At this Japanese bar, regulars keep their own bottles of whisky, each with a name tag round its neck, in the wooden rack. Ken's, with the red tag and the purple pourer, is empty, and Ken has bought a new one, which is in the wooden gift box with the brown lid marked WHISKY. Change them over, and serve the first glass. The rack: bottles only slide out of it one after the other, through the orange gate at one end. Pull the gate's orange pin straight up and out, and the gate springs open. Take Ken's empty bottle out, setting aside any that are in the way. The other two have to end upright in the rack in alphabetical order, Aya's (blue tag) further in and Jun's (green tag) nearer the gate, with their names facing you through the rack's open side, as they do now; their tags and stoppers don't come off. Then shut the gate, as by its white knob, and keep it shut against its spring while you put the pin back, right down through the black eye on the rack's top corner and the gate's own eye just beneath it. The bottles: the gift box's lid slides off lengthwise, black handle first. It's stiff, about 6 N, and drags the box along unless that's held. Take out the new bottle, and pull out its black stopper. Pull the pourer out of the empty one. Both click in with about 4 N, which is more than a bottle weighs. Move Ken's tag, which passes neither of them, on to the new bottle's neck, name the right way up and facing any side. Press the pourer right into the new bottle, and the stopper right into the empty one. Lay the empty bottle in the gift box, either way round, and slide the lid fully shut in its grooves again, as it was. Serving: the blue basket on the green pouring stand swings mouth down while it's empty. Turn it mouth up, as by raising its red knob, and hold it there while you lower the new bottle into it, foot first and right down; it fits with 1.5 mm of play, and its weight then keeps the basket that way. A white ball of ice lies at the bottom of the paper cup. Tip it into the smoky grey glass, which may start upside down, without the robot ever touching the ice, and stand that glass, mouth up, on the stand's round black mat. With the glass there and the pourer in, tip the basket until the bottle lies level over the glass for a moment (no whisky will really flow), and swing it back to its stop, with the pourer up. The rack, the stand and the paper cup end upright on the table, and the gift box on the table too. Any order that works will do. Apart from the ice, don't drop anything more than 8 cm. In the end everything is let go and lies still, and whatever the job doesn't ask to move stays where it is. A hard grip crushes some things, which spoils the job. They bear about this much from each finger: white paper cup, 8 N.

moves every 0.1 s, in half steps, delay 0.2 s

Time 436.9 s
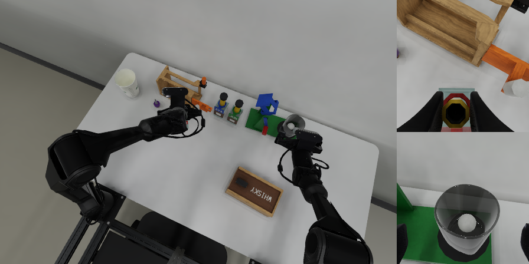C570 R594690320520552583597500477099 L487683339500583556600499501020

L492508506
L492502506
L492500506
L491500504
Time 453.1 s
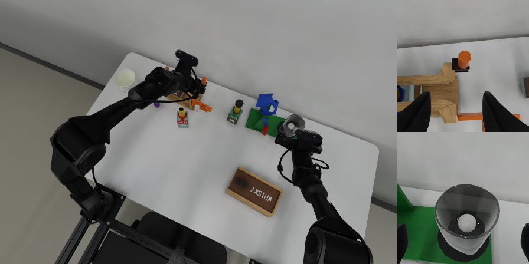C570 R594690320520552583597500477099 L503668357533580550586497448042

L573510457
L574510459500496504500
L574510459
L574510459502494504500
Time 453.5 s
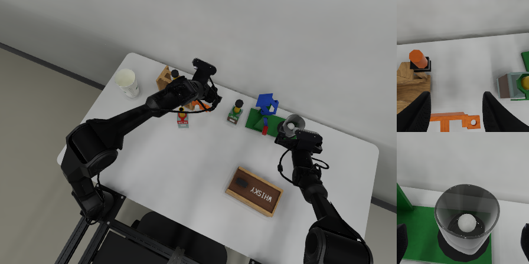C570 R594690320520552583597500477099 L515669351532580550586498449042

L568512461503494501500
L559512465503494501500
L549510472503494501500
L539508478503494501500
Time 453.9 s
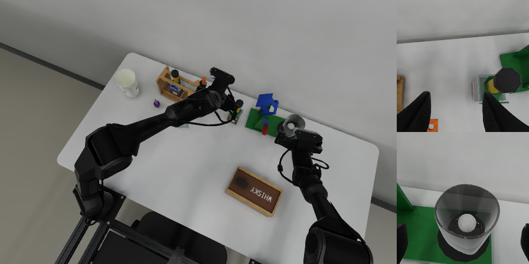C570 R594690320520552583597500477099 L527670344532579553587498450042

L529508483
L524508485
L518508487502496504500
L515508489
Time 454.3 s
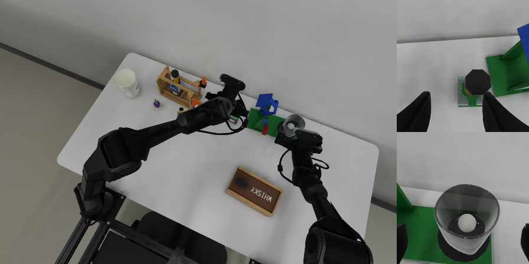C570 R594690320520552583597500477099 L533670341532578554587498451042

L513508490503496501500
L513506490
L513506490
L514506492
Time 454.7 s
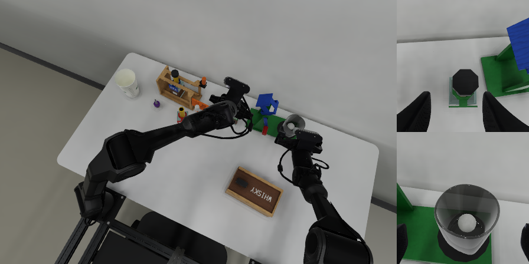C570 R594690320520552583597500477099 L536671339531577556588499452042

L508506494
L503506497
L499506498
L497506499
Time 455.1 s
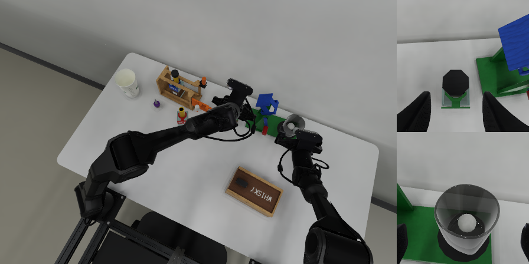C570 R594690320520552583597500477099 L538671339532577556588499452042

L497506497
L497506497
L499506498
L499504498
hold
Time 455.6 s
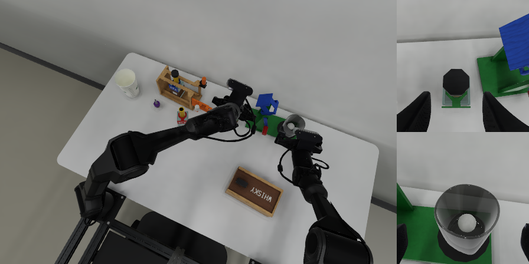C570 R594690320520552583597500477099 L538671338531577556588499453042

hold
hold
L506510513
L510520526
L513530534
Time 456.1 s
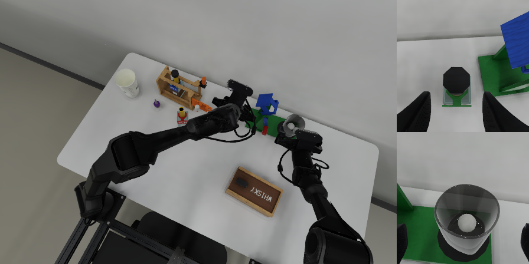C570 R594690320520552583597500477099 L538672339530577556588500453042

L513534534
L512532532
L513528529
L511516519
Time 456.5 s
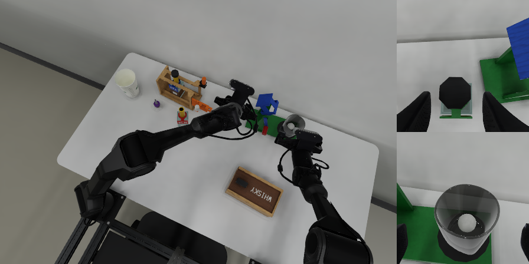C570 R594690320520552583597500477099 L540678343528577557589501454042

L508506512
L505498506
L504496505
L504498505501502497460
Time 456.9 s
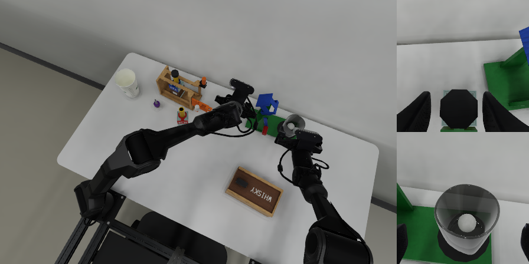C570 R594690320520552583597500477099 L540680345528577557589501454042

L504498505501502497460
L503498503501502497473
L503498503501502497473
L503500501501500497473
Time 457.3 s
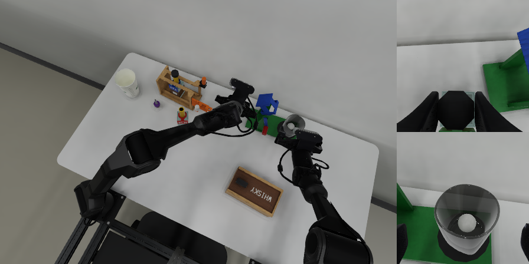C570 R594690320520552583597500477099 L541680345529577557588501453028

L491482504
L478464510
L454468525500500500490
L431472537
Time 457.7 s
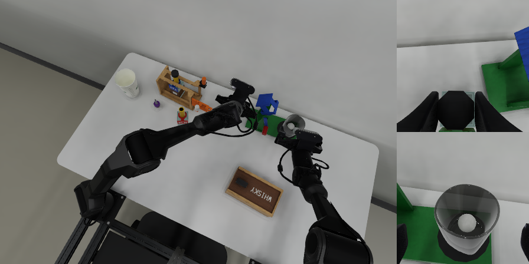C570 R594690320520552583597500477099 L541680345530577556588500453028

L422472546
L421474544
L429474536505502498490
L440476527505502496490
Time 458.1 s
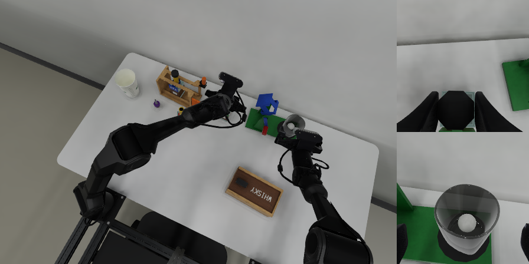C570 R594690320520552583597500477099 L528679351528579555588501453028

L452472521505502496490
L463474516505502496490
L470474511505502498490
L475474509505502496490
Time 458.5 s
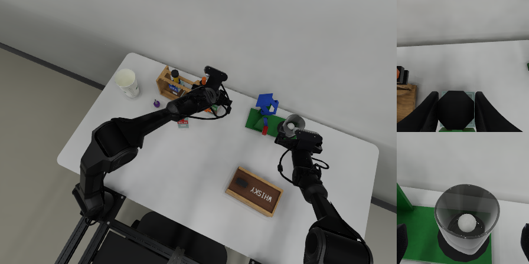C570 R594690320520552583597500477099 L519680356528579555589501453028

L479474507505502496490
L483472505505502496490
L484472507
L484474507
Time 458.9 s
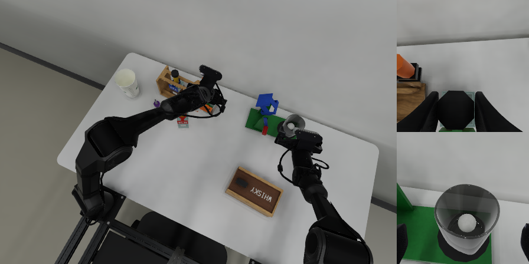C570 R594690320520552583597500477099 L515680357529578555588501453028

L483474505
L489474505
L495474502
L499472503
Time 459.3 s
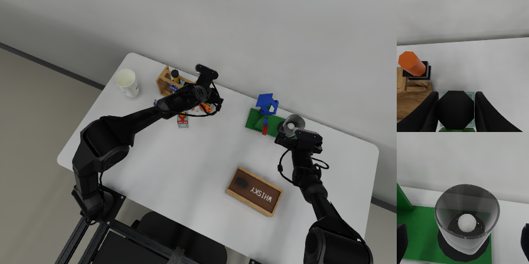C570 R594690320520552583597500477099 L512680357529578555588501452028

L500472500
L500472500
L500472500
L501478502
L501486502
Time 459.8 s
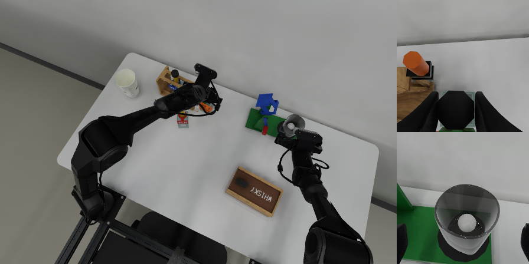C570 R594690320520552583597500477099 L512678357530578555588500452028

L501492502
hold
hold
L492498506501498502490
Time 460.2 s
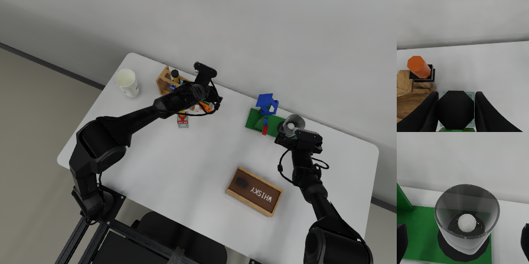C570 R594690320520552583597500477099 L512677357530577556588500452028

L483498512
L478500514501496502490
L473502514500496504490
L476504511
L477506508
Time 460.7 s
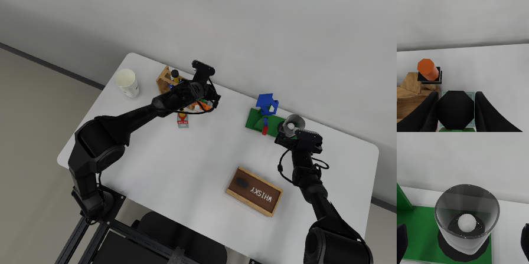C570 R594690320520552583597500477099 L509676360529577557589501454028

L483506505
L483506505
L485508505
L488508503
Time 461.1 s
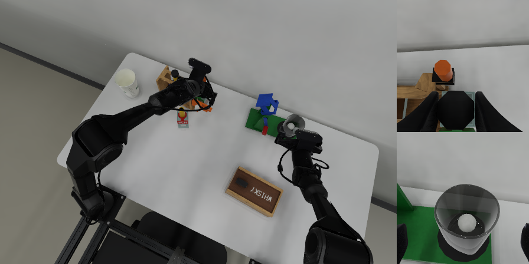C570 R594690320520552583597500477099 L507676361528577557589502454028

L492510501
L494510501
L497508499
L498506501
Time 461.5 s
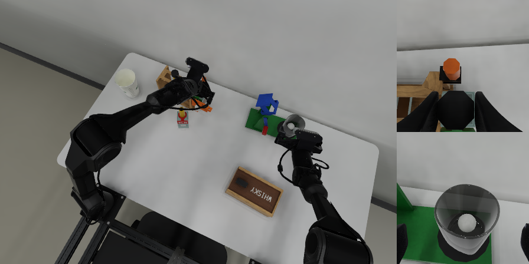C570 R594690320520552583597500477099 L505677362527578557589502454028

L498504501
L500504500
L500504500
L499504498
L499504498
L499504498
hold
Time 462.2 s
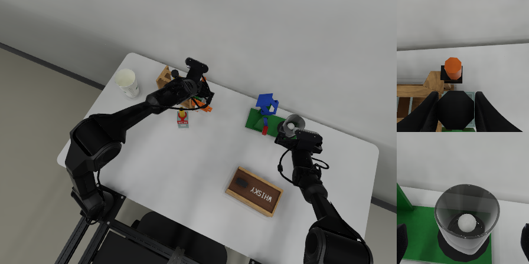C570 R594690320520552583597500477099 L505677362528578557589502454028

hold
L493502503
L485502506
L477502512
L472502515
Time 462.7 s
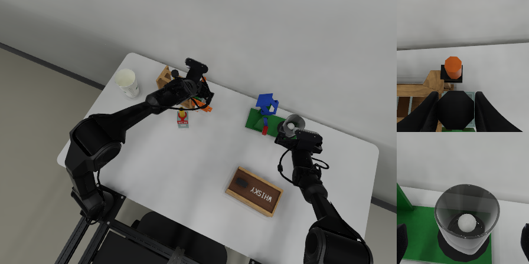C570 R594690320520552583597500477099 L504677362528577557589502454028

L468502516
L468502516
L472502515
L480502509
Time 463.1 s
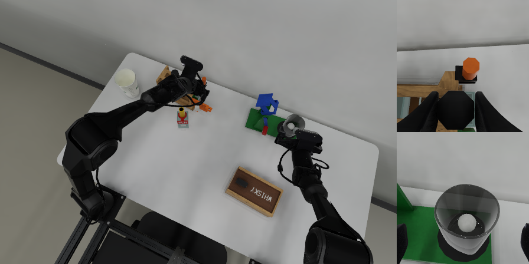C570 R594690320520552583597500477099 L500677365528577557589502454028

L484502507
L485502506
L484502507
L482502508
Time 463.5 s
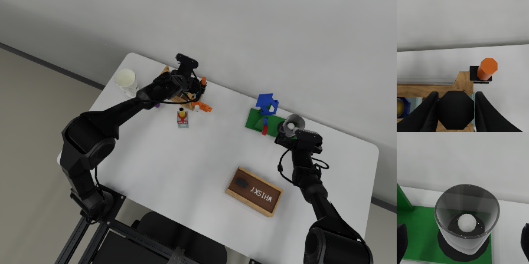C570 R594690320520552583597500477099 L496677367528578557589502454028

L482502508
L487502506
L494502501
hold
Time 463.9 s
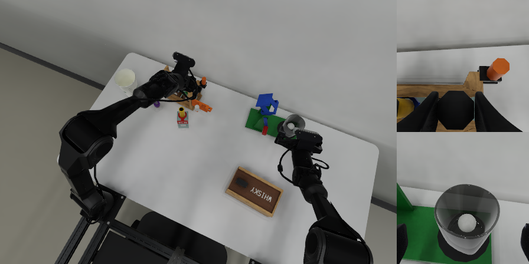C570 R594690320520552583597500477099 L494677368528578557589502454028

hold
hold
R472496501502498499460 L499502498500500500515
R445492505503494501460 L499502498500500500515
R421488504504492500460 L500502500500500500512
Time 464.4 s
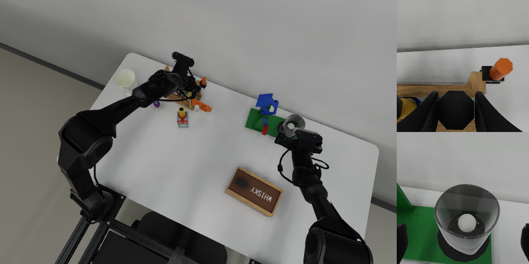C570 R593690320519552583597501477074 L494676368529577557589501454035

R409484503507492497460 L497510499
R413484501509492496460 L497516497
R416488502510492493466 L492500488
R417490506512490492482 L489486476
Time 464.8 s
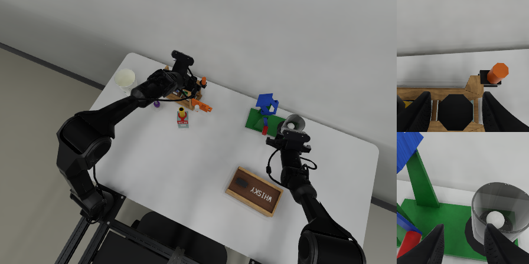C570 R580689321516551585598501481018 L494675368529576558589501453041

R416492509513490490500 L486472469
R416496513517488490500 L484450470
R415504516518486487500 L490436472
R420512516518486487500 L492432473
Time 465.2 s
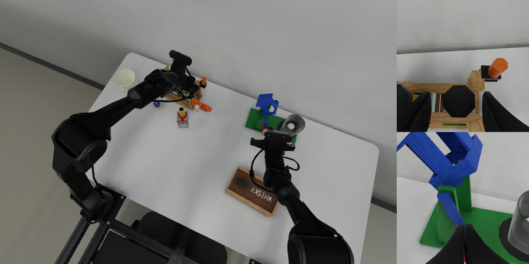C570 R564687323511542590599498488000 L491669365528576558589502454041

R418518517519484489500 L518450486492490501489
R416518518522484490500 L539472498488482503489
R424516516520484491500 L545492502486476502494
R420512518521484493500 L541520504486474504500
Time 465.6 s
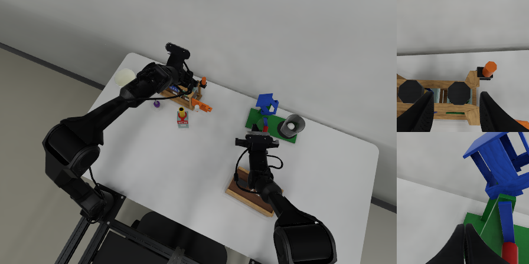C570 R551689326505532595600493497000 L495659364526577558591500459031

R418510521521482493500 L537532505489470505500
R411508522522482495500 L537534505491470504500
R409512521521484493500 L534540502493470503500
R409514521519486494500 L531544501495470502500
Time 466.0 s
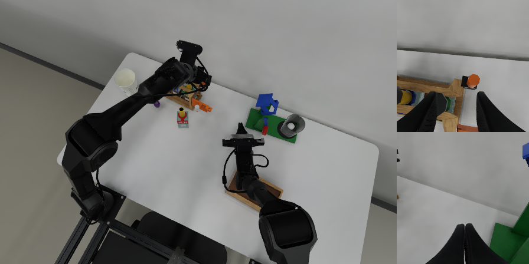C570 R540691328498523597599490504000 L501662365518580557596499471031

R413516521517488495500 L529548502497470503500
R421516520513492494500 L520548500499478503500
R433516517511496495500 L510542498499486503500
R445516514509498496500 L504536498499492503500
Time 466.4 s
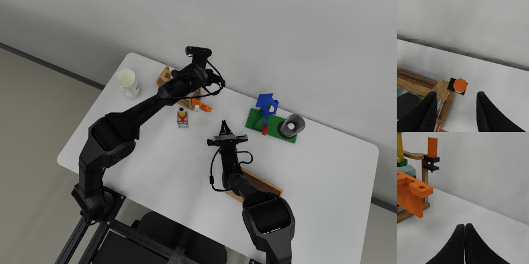C570 R525694332490514599598487512000 L507669366509581558599499486031

R455514511507498497500 L502532499
R465512509 L504530498
R473510508 L504522498
R476510506 L503516497
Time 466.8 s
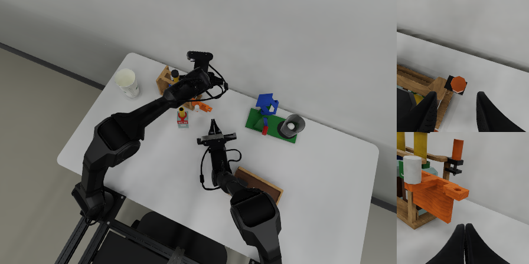C570 R516696334489511599598485513000 L507673366507581558599499489031

R479510503503500497500 L503512497
R481510502 L503512497
R481510502 L503510497
R480510504 L504510498
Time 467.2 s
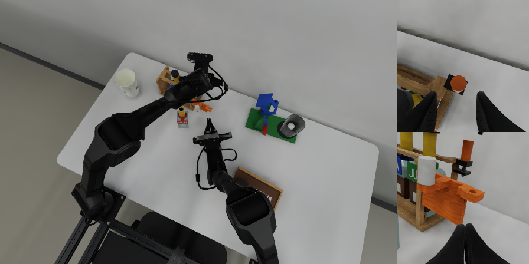C570 R513697335488510599598484513000 L507674365507581558599499489031

R484508503 L502510499
R489508500 L502508499
R494508501
R496506502
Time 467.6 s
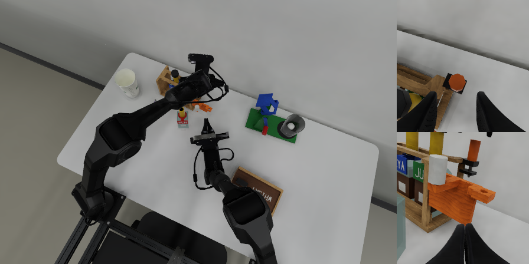C570 R511697335488510599598484513000 L507675365506581558599500489031

R496506502
R496506500
R497506499
R497504499
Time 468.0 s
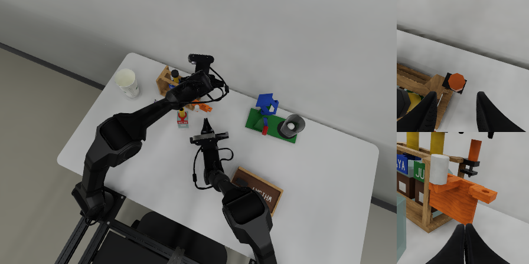C570 R511697335489510599598484513000 L507675365506581558599500489031

hold
hold
hold
hold
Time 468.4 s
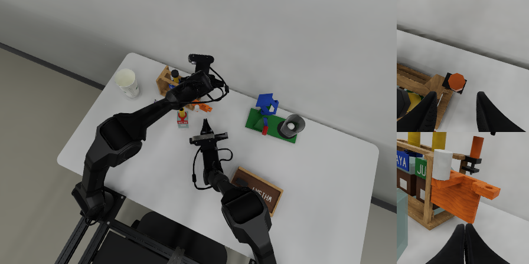C570 R510698335489510599598483513000 L507675365506581558599500489031

L499516513
L499532527500498500500
L501542537
L501542541
L497522532
L496506521
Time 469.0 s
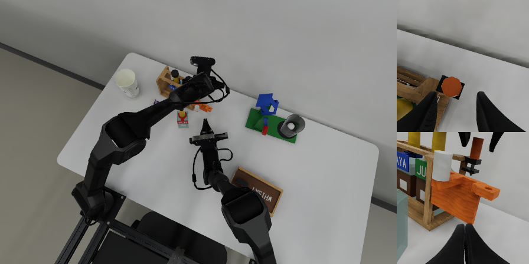C570 R510698335489510599598483513000 L508683369505582557599501489031

L497494512
L498490510
R496502521 L498490510504500498469
R493502543 L497490508504500498469
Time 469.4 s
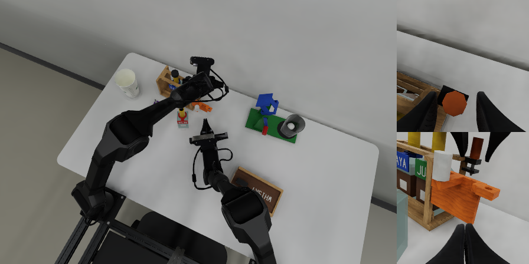C570 R510698335489510599598483513000 L508684370505582557599501490031

R491504554 L499492507502500499484
R493510553 L498494505502500499484
R506512543497498499500 L498494505502500499485
R514512536497496497500 L500494504
